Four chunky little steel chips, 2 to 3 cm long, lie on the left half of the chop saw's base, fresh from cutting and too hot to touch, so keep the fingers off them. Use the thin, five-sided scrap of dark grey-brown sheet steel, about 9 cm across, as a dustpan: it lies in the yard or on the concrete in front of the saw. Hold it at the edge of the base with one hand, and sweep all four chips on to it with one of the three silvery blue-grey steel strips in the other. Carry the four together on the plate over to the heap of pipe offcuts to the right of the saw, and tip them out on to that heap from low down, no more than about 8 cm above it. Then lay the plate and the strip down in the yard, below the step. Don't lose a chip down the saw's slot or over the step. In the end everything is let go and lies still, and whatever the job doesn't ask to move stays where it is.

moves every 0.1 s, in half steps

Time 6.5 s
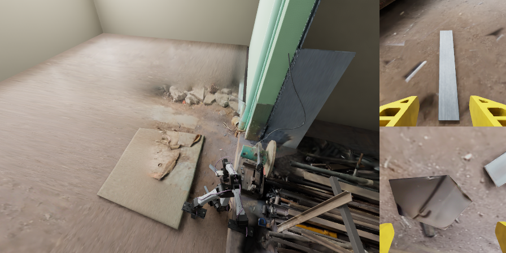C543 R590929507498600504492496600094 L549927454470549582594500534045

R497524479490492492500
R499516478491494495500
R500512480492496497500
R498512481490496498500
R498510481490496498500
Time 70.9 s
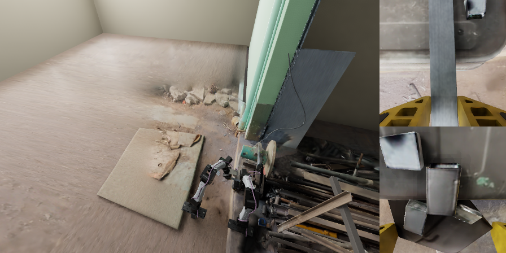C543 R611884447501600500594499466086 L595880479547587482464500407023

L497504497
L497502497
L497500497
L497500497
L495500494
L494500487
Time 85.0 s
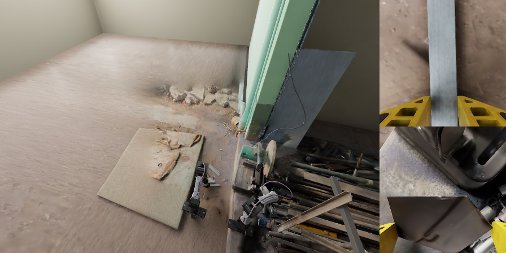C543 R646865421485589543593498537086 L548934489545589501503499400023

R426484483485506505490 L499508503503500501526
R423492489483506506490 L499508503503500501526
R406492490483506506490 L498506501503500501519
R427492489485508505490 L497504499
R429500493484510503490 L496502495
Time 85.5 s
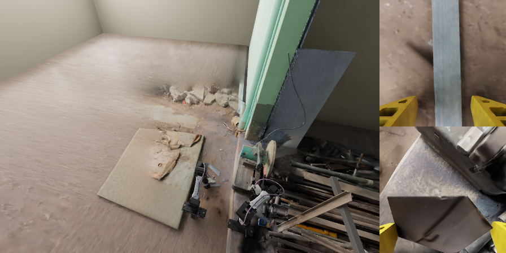C543 R632860421487592538593498538086 L549935490546589502503501400048

R428510500482512504490 L495498494
R414514504481510502490 L493496494
R439510501485512500490 L493496494
R445518505487516499490 L493488494
R444528512484518498490 L493482494
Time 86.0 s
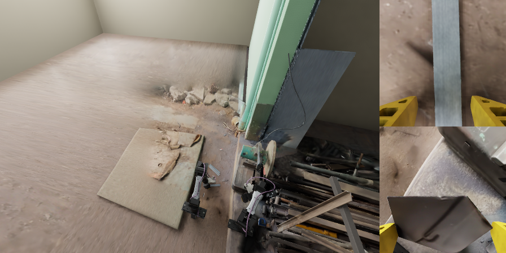C543 R616862423486594530592502538086 L549935490546589502503501400048

R432536520483516497490 L493474494
R454526521491516495490 L493472494
R465532525492520493490 L492456497
R463538530494520492490 L492440501
R448548536494516492490 L493426503
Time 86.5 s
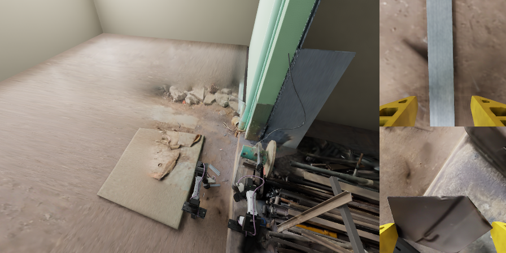C543 R602868425487597522593504537086 L548932488544590501504499400048

R463540534495516494490 L497436503
R469546538495518494490 L493436499
R467550543496518491490 L490434493
R456562544496514491490 L489424494
R466550537499512492490 L490432498
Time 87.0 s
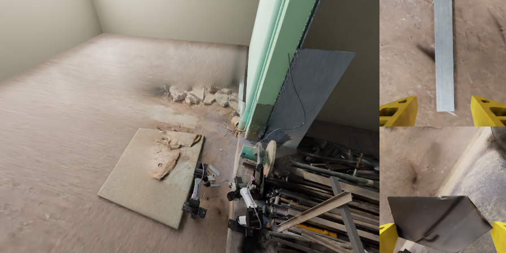C543 R592877429491599514594504534086 L548923489545590502504500400048

R472552539499514492490 L490440498
R469556543499514492490 L492448497
R459570545497512493490 L493444499
R468558536499510494490 L495446504
R471558537501510493490 L497452508
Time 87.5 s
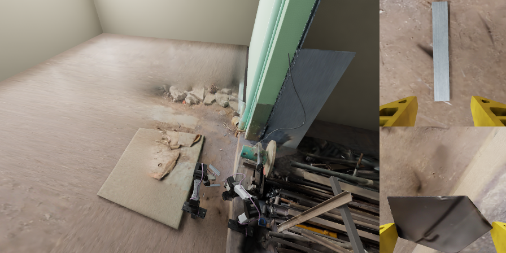C543 R584888434494599508595504530086 L547918488544590501504499400048

R471562537501510493490 L498462510
R463576539497508493490 L500466509
R473562532499506494490 L500468511506502499500
R474562536502506495490 L499466513506502499500
R472562541502508495490 L499470513506502499500
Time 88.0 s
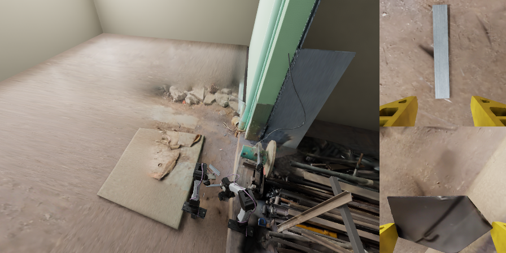C543 R578901438496600503596503527086 L546915488544590501503500400048

R466578542499506494490 L500482509
R472560539502504495490 L498494501
R473558543505504496490 L500502496
R474562545507504497490 L500504496
R471580544505504496490 L500502500
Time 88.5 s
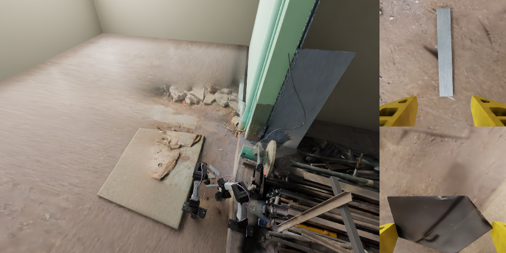C543 R573914442498600498597503525086 L546913489544590502503501400048

R479562531505502496490
R485556529507502497490
R487550530510502498490
R487556530507502497490
R492544521505500498490
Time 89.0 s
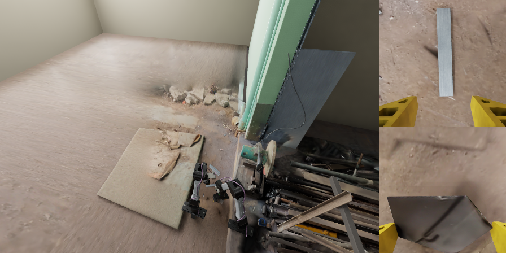C543 R570926444498600498597503524086 L546913489544590502503501400048

R495534518507500497490
R497528517507500497490
R499534512505500496490
R502538505
R502528505
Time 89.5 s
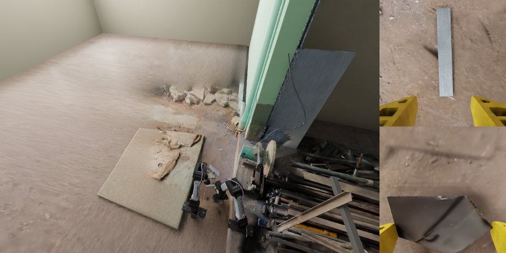C543 R570930445498600499597503524086 L546913489544590502503501400048

R501524508505500496490
R501524508505500496490
R502524505
R503526501
R503524501
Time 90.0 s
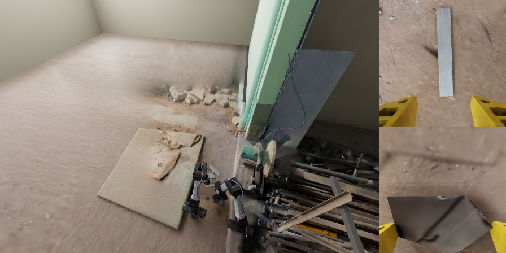C543 R569932446497600500597503524086 L546913489544590502503501400048

R503524501
R503522501
R503518501
R503516501
R504514500
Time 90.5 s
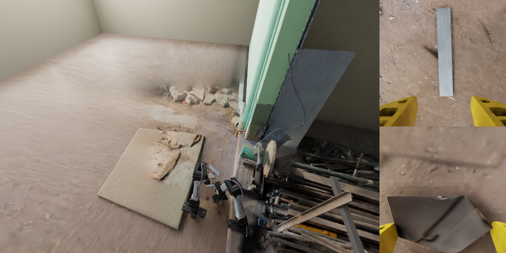C543 R569933446497600500597503524086 L546913489544590502503501400048

R504514500
R504512498
R503506501
hold
hold
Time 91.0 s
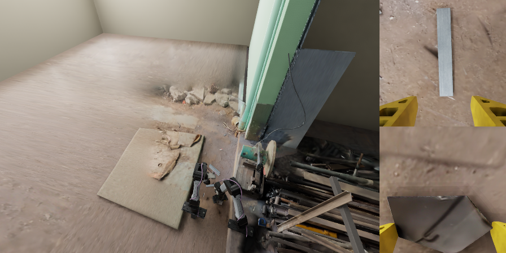C543 R570935446500600500597500524086 L546913489544590502503501400048

hold
R500500500500500500514
R500500500500500500510
R500500500500500500508
hold
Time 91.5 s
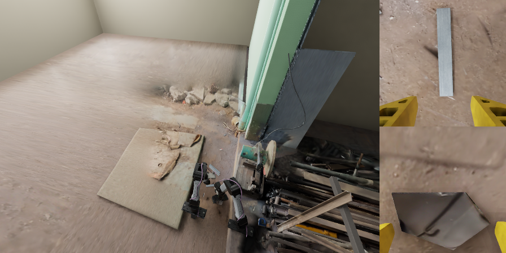C543 R570935446500600501597500524094 L546913489544590502503501400048

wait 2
R500496500
R500492500
R500480500
R500468500
R500444500
R499418503
R498398505
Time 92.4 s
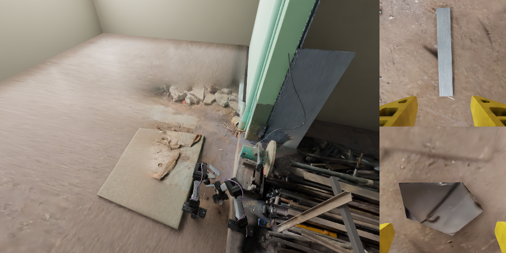C543 R570929446500600501597500524094 L546913489544590502503501400048

R499392503
R502406495
R505420487
R508450483495500498500
R506470484495500498500
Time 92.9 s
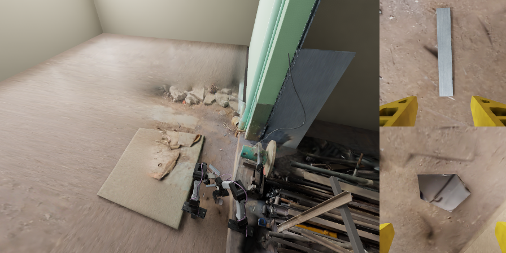C543 R569915447499600502597500524094 L546913489544590502503501400048

R506480489
R503482492
R501482497
R500482500
R499484503
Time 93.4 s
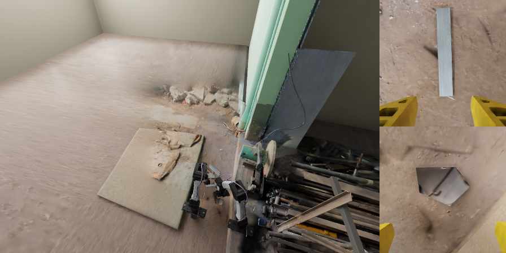C543 R570914446500600500597500524094 L546913489544590502503501400048

R499488503
R499494503
hold
hold
hold
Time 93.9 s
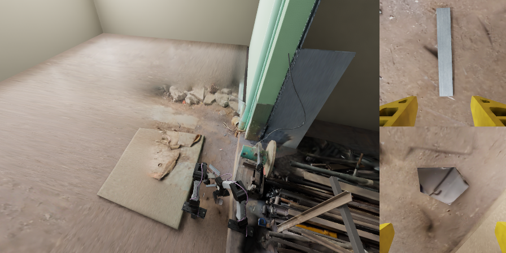C543 R570913446500600500597500524094 L546913489544590502503501400048

hold
hold
hold
hold
hold
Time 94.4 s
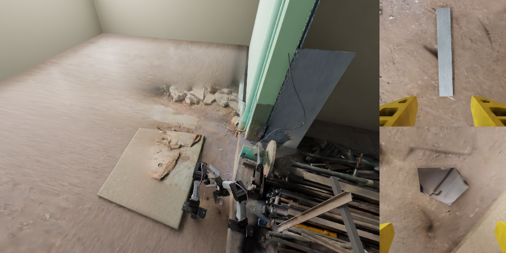C543 R570913446500600501597500524094 L546913489544590502503501400048

hold
hold
hold
hold
hold
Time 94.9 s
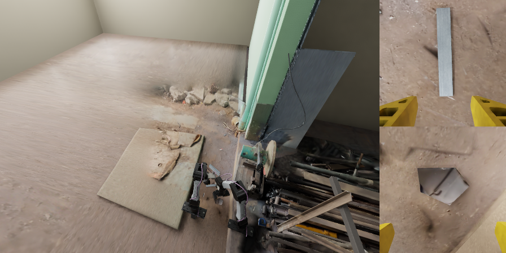C543 R570913446500600501597500524094 L546913489544590502503501400048

done
